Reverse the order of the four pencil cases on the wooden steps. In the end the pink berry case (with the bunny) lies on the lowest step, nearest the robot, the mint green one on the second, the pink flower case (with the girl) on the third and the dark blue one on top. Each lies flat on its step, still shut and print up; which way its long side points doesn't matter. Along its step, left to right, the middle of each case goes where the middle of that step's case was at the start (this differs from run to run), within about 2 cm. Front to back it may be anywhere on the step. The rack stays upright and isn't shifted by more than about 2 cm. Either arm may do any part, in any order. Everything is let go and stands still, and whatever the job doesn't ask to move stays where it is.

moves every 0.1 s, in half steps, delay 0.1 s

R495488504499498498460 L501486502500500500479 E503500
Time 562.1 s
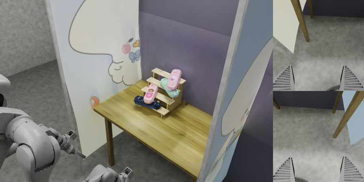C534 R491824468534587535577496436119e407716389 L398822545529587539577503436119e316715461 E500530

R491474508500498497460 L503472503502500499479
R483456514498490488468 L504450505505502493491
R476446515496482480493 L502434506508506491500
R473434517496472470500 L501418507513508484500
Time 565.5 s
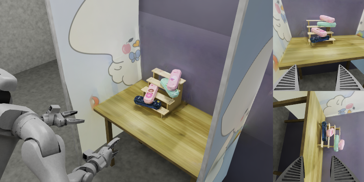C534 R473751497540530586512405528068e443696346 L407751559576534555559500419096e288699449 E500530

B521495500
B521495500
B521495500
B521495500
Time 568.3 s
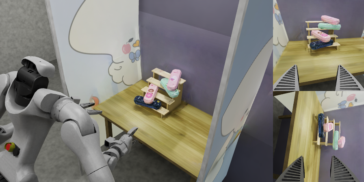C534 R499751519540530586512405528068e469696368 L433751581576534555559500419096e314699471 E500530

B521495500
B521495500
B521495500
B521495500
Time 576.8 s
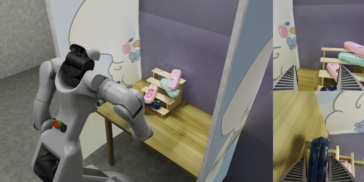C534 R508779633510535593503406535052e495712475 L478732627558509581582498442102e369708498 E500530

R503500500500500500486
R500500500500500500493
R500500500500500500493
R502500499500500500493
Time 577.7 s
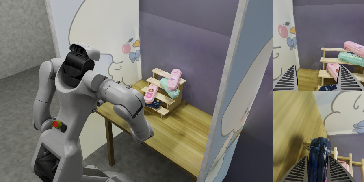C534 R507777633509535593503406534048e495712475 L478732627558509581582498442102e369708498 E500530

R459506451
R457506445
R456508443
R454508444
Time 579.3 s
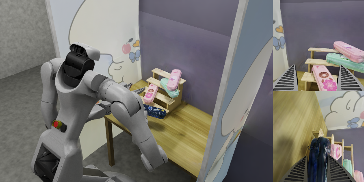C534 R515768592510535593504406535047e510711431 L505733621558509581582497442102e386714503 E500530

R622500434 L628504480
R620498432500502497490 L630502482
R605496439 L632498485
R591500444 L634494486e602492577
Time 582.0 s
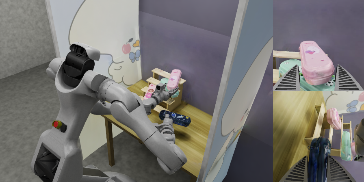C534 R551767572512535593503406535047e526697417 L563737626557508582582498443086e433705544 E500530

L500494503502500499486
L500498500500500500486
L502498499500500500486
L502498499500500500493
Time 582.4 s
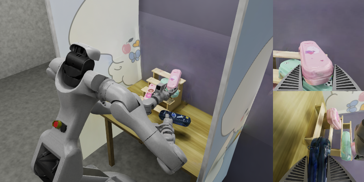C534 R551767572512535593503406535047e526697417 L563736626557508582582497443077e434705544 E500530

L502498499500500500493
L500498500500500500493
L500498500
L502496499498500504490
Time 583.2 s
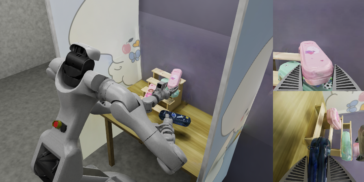C534 R551767572512535593503406535047e526697417 L564735626557512581582498443076e433706544 E500530

L498492504497500505490
L500490503495500504490
L503492500495500504490
L500494503495500504490
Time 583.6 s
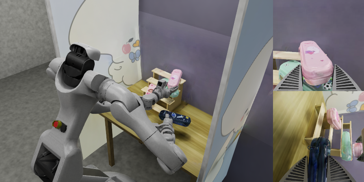C534 R551767572512535593503406535047e526697417 L564734626557517581582499443076e431706546 E500530

L497494503494498505490
L498492501494498505490
L498494501495500504490e499496514
L498492501495500504490e497496515
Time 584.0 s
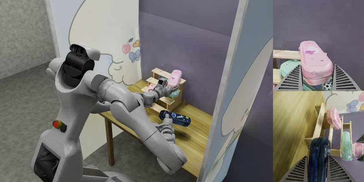C534 R551767572512535593503406535047e526697417 L564733626556521580582501443076e432705546 E500530

L486480493
L479470481
L461474468
L447476461
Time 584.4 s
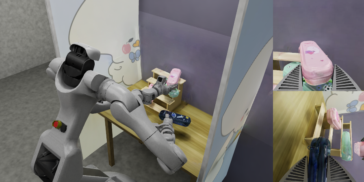C534 R551767572512535593503406535047e526697417 L561728624555523580582500443076e428707546 E500530

L430486456
L418494454500498500490
L401500449e417534431
L395502444e408532420
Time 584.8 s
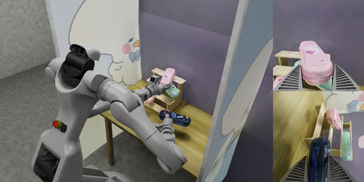C534 R551767572512535593503406535047e526697417 L547723616555522581583500444076e415713540 E500530

L382516439497498503490
L375520437497496503490
L373526436
L376530434498496501490e379488416
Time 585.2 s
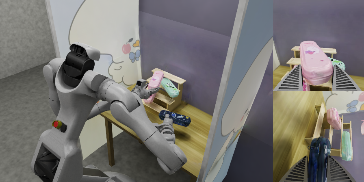C534 R551767572512535593503406535047e526697417 L525724604553523581584500445076e395716526 E500530

L378540437e382476410
L381554437498496501490
L391574442498494501490
L400588448
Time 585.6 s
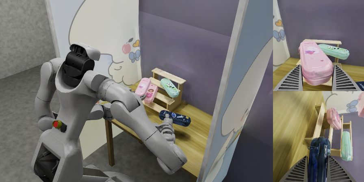C534 R551767572512535593503406535047e526697417 L502732592551523583585500447076e374712512 E500530

L425606463501496502490e456474459
L446612475501494502490e489490462
L474608485
L492596496
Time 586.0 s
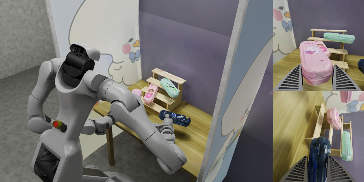C534 R551767572512535593503406535047e526697417 L489753585548524584587500450076e366708506 E500530

L506580511502496499490
L516572516e554522502
L518550519e547516497
L518534516
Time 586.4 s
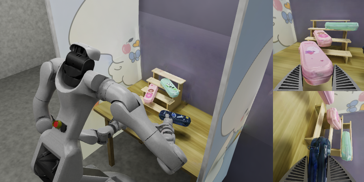C534 R551767572512535593503406535047e526697417 L489770586547524585588500452076e373712507 E500530

L510512510
L505500506
L501496504
L500496503
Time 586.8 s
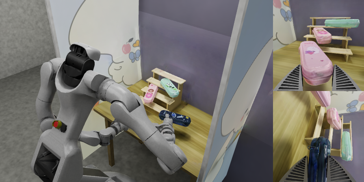C534 R551767572512535593503406535047e526697417 L491774587547524585588500452076e377713508 E500530

L500496503
L500496503
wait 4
L504512505500500503490
L508524509
L522522526
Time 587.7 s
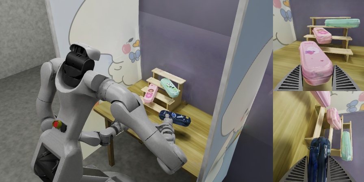C534 R551767572512535593503406535047e526697417 L492775588546524585588501452076e379713509 E500530

L535516539500498503490
L541508547
L544506547
L543502550
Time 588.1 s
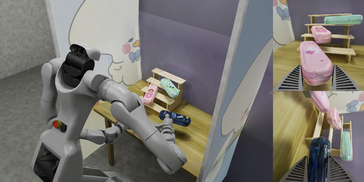C534 R551767572512535593503406535047e526697417 L499777595546524586588502453076e386715513 E500530

L545502548
L545502548
L545502548
L545502548
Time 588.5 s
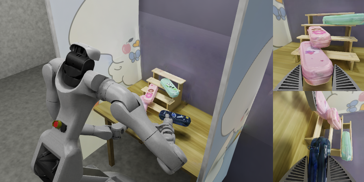C534 R551767572512535593503406535047e526697417 L507777605546524586588502453076e394717519 E500530

L544502547
L541502544
L537502539
L523504525
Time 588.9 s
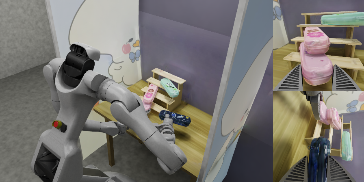C534 R551767572512535593503406535047e526697417 L515777613546524586588502453076e402717525 E500530

L509508511
L503508503499500498523
L501506502499500498523
L498504501500500500516
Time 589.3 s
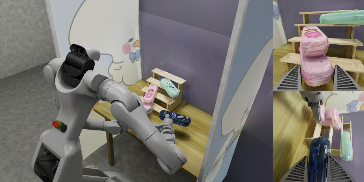C534 R551767572512535593503406535047e526697417 L518778616546524586588502452088e406716528 E500530

L497504500
L497504500
hold
L491500486
L484494474
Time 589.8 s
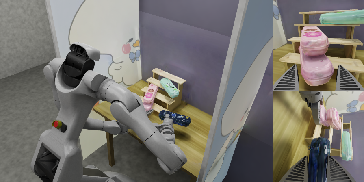C534 R551767572512535593503406535047e526697417 L518778616546524586588502452096e406716528 E500530

L474492456
L470492442
L481478446507510512493
L494464455517518520493
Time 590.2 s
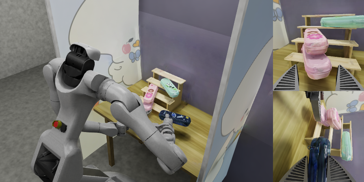C534 R551767572512535593503406535047e526697417 L514775610546523586588501453096e401717523 E500530

L505456475526524528486
L516454484531530534486
L525452495536536538486
L528450500541538541492
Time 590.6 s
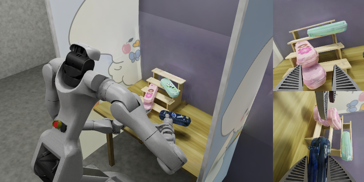C534 R551767572512535593503406535047e526697417 L517764604558517580574530440074e389716526 E500530

L532454510544540544500
L537454516544540544500
L540456524547540544500
L546458527547542544500
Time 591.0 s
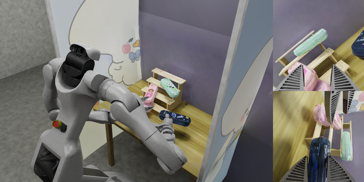C534 R551767572512535593503406535047e526697417 L525756604575516564540567437068e381712541 E500530

L548464536547542544500
L551464541548540543500
L558468545547540542500
L563470552546538540500
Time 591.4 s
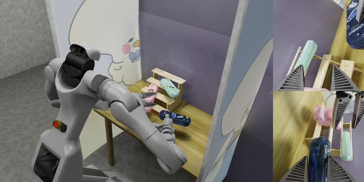C534 R551767572512535593503406535047e526697417 L536751608586524545498590457068e382702562 E500530

L562476550539532532500
L561480546532526526500
L551488533521518516500
L540488524512510508500
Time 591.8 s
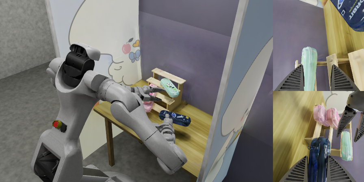C534 R551767572512535593503406535047e526697417 L547749616588534533470594483068e391692577 E500530

L522496508505504503500
L508498501
L500504497
hold
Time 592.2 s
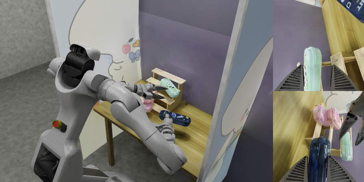C534 R551767572512535593503406535047e526697417 L551748619588535532468594487068e395690579 E500530

hold
hold
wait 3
L512498505
L525496511
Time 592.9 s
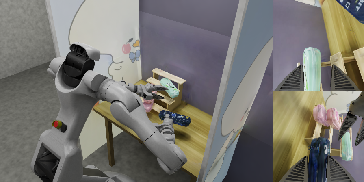C534 R551767572512535593503406534047e526697417 L551748619588535532467594487068e396690579 E500530

L534496513
L540500514
L539500512
L535498510
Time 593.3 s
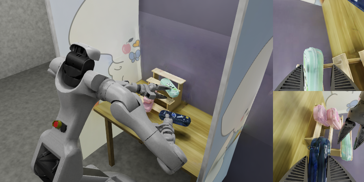C534 R551767572512535593503406534047e526697417 L557749621588535532467594487068e402690580 E500530

L521498506503500500493
L510496502503500500493
L503498503500500500486
L498500504500498500486
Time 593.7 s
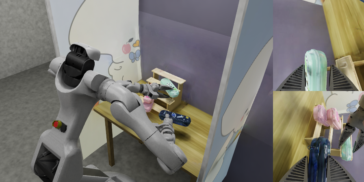C534 R551767572512535593503406534047e526697417 L561749622588535532467594488058e407690580 E500530

L498498501500500500486
L498500501500500500486
L500500500500500500493
L500500500500500500493
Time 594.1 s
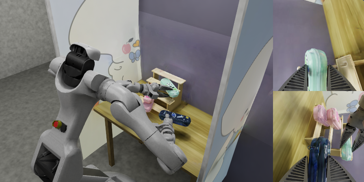C534 R551767572512535593503406534047e526697417 L561749622588535532467594488048e407690580 E500530

L499494498500500500493
L496492495
L482492481
L469496471
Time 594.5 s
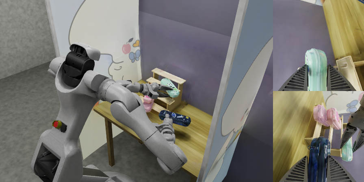C534 R551767572512535593503406534047e526697417 L561748621588535531467594489047e405690580 E500530

L459492466
L456484466
L453472477500496500490
L446466488500494500490
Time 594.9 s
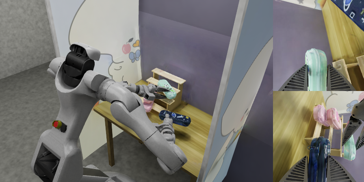C534 R551767572512535593503406534047e526697417 L555746614588535531467594488047e398691579 E500530

L430474506500488500490
L415488516500484500490
R500490510 L403500523500482500490
R502480522 L396506528501480502490
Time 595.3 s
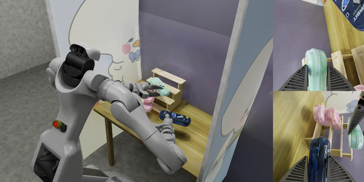C534 R551767572512535593503406535047e526697417 L540740614585535539468594485047e384691576 E500530

R506454545 L389510535501476502490
R509436565 L386512537500474500490
R510418588 L386514537500474500490
R511410602 L386516537498474501490
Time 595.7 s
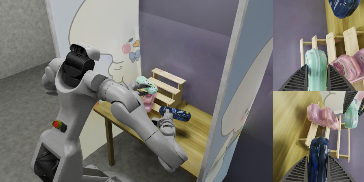C534 R552760580511536592503407536047e527699422 L518741622578535552471594481047e372689571 E500530

R513402614 L386516534498474501490
R511404618504502499490 L386514534500476500490
R509412622 L398512527498480501490
R505420623 L410512522500486503490
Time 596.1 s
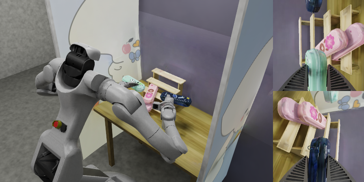C534 R555744601512536593504407536047e530702438 L497743629568535565475594476047e361686567 E500530

R508426626503500497490 L435506515501492502490
R507430629 L452506508
R506442624504500499490 L476504502
R505448620 L492502499
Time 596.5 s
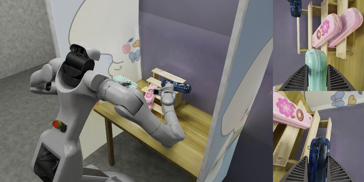C534 R558733624514535593504406535047e530703460 L485744633564535569476594475047e355682564 E500530

R505468607
R506476599503500497490 L503496500
R506488573 L503494500
R502494550 L503494500
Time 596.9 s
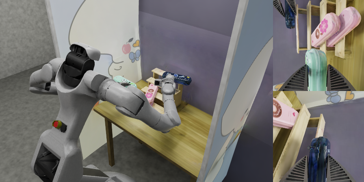C534 R561729644515534593504406534046e528699479 L484745632564535568475593474047e355681564 E500530

R499498524 L501496502
R493494511
R489494506
R491496505
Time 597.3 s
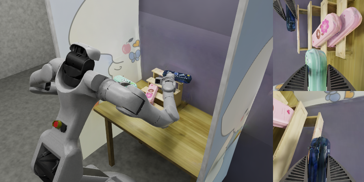C534 R562729648515534593503406533046e527697485 L484744633564535568476594475047e355681564 E500530

R491498505
R493498504
R494496502
R496498501
